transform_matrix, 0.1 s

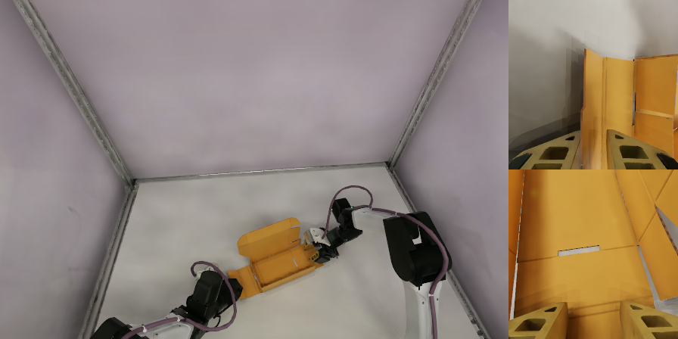R 355 -124 14, -13 76 -64, 99 16 0, 32. L 257 129 22, 55 -47 -69, 24 -70 67, 12. Camera -41 63 884, 68 -2 -73, -7 -100 -3
right matrix: -0.106 0.986 -0.125 0.355 0.630 0.164 0.759 -0.124 0.770 0.001 -0.638 0.014; gripper: 0.032
left matrix: 0.798 0.239 0.554 0.257 0.537 -0.700 -0.471 0.129 0.275 0.672 -0.687 0.022; gripper: 0.012

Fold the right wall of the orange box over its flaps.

right matrix: -0.109 0.984 -0.143 0.351 0.667 0.179 0.723 -0.127 0.737 -0.017 -0.676 0.002
left matrix: 0.792 0.225 0.567 0.262 0.537 -0.699 -0.472 0.126 0.291 0.678 -0.675 0.023; gripper: 0.000
